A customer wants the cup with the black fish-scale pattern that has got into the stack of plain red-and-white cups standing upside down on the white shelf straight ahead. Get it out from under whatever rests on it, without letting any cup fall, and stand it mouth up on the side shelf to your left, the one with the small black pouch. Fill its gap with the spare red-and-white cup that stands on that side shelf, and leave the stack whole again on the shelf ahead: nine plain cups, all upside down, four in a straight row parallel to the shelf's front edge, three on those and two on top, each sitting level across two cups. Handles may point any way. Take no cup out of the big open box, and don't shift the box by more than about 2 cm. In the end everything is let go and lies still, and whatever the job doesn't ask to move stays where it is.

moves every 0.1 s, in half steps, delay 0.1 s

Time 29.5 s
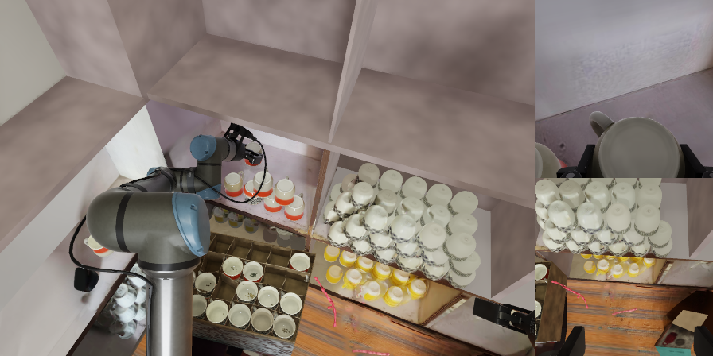C552 R606651293512588546596502470088 L492732464547567558576503435068

L499520494497490496490
L501526496498492498490
L499532496
L502530498
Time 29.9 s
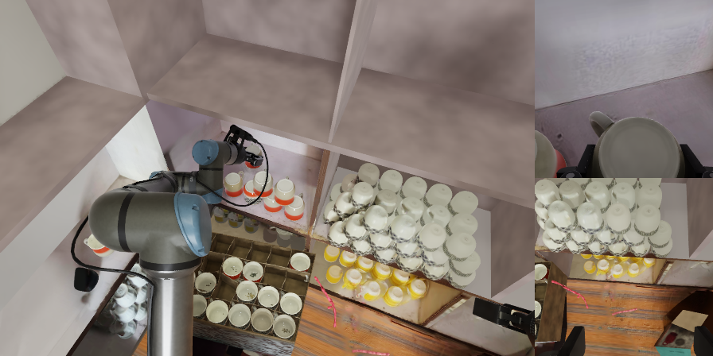C552 R606651293512588546596502470088 L492735463545567559579501439068

L500526498
L500520500
L500516500
L500514500
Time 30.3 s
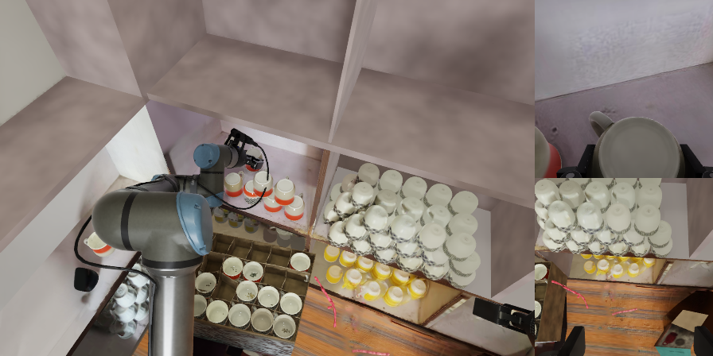C552 R606651293512588546596502470088 L492739463545567559579500439068

L500510500
L500510500
L500508500
L500506500498498500519
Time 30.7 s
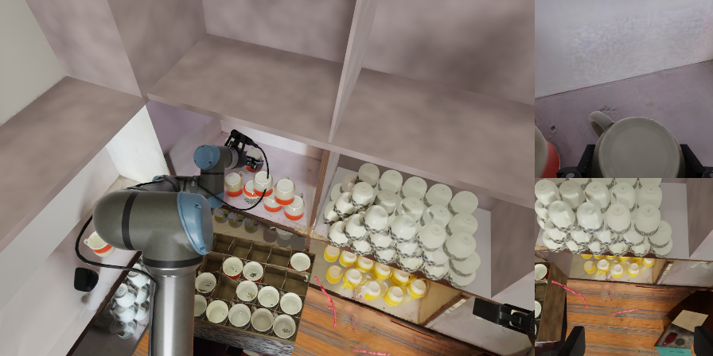C552 R606651293512588546596502470088 L492740463545567559579500439068

L500504500498498500519
L500504500498498500519
L500500500500500500513
L497496494
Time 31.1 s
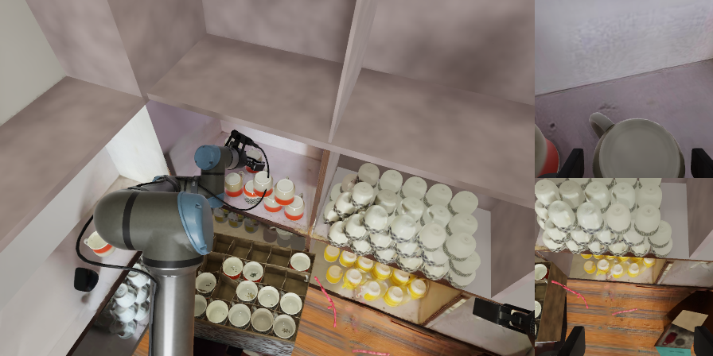C552 R606651293512588546596502470088 L492741463545567559580500440087

L492490489
L486480480500504500500
L483470475
L478460457498510502500
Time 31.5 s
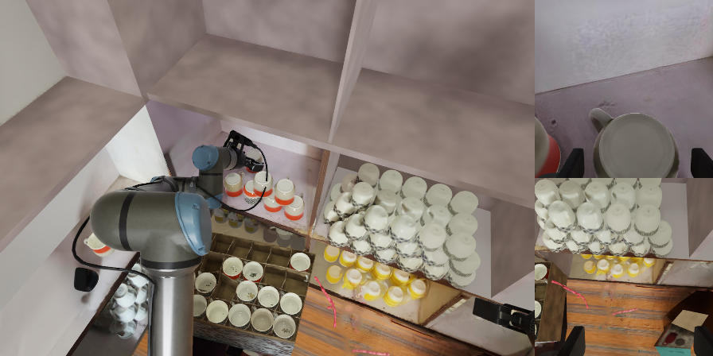C552 R606651293512588546596502470088 L491739460546567558579500438087

L474452446496514503500
L466440427497524505500
L464436415495530505500
L462432405495536507500
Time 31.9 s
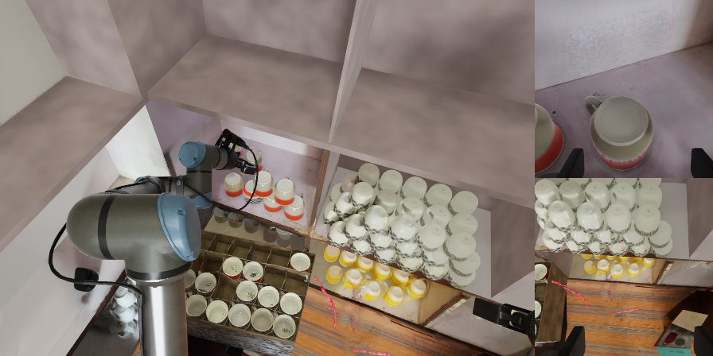C552 R606651293512588546596502470088 L486730449550569552571500430087

L464432405495538507500
L471444420495532507500
L478456435497524505500
L488478466498512502500
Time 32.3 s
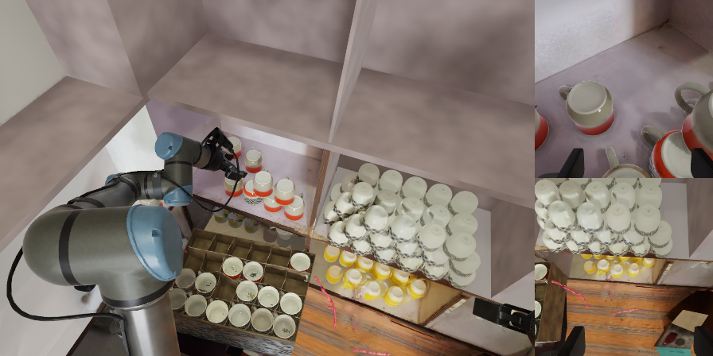C552 R606651293512588546596502470088 L480719434557573537554500416087

L493490485
hold
hold
L528490475498506502500
L582474426494518503500
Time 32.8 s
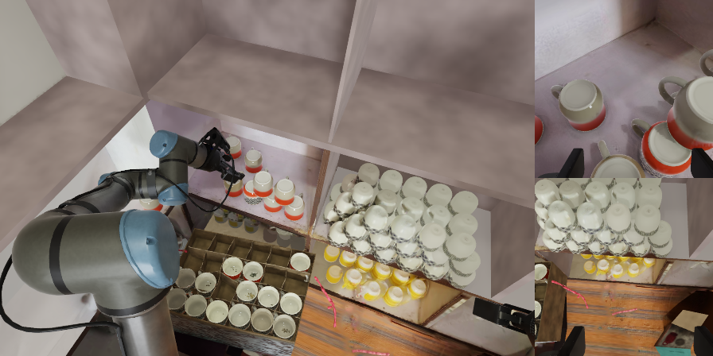C552 R606651293512588546596502470088 L480717430558573535551500414087

L604468402495524505500
L567478435496516503500
L518494478
hold
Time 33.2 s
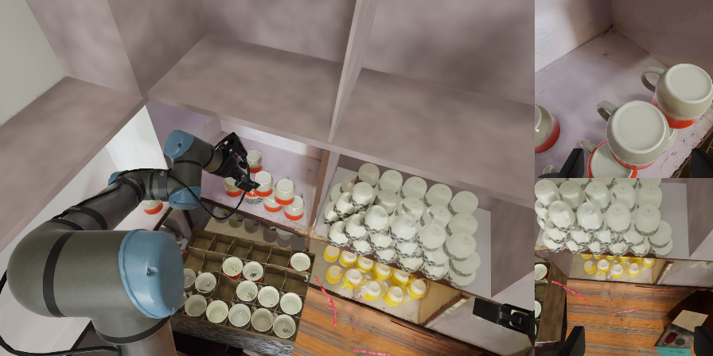C552 R606651293512588546596502470088 L493713418560575526541499409087

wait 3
L506508501500502500500
L513516504500506500500
L519522505500508500500
L520520507502508500500
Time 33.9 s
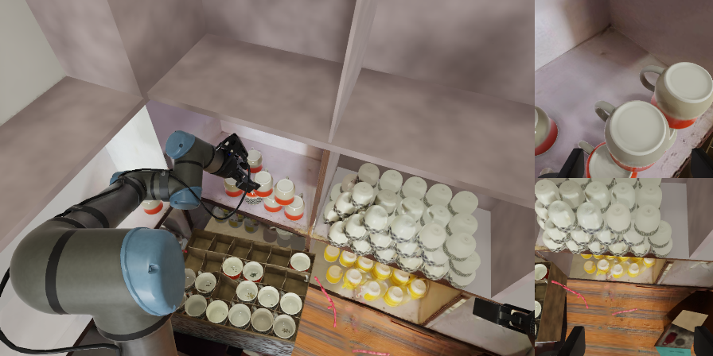C552 R606651293512588546596502470088 L494714418561575525539499408087

L519522505500506500500
L520522507502506500500
L520522507
L520522507500504502500
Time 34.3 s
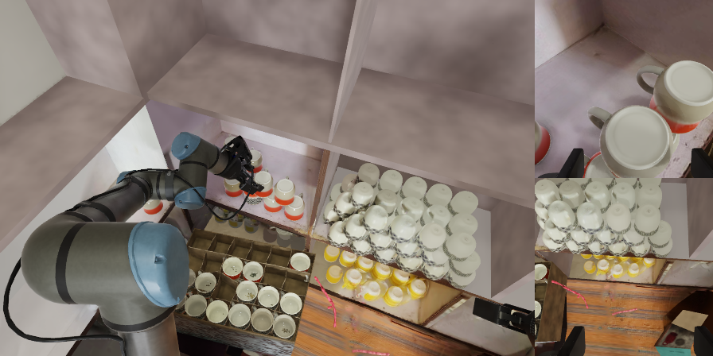C552 R606651293512588546596502470088 L497718419562575523536499407087

L520520507
L520520507500504500500
L515518505
L513514504
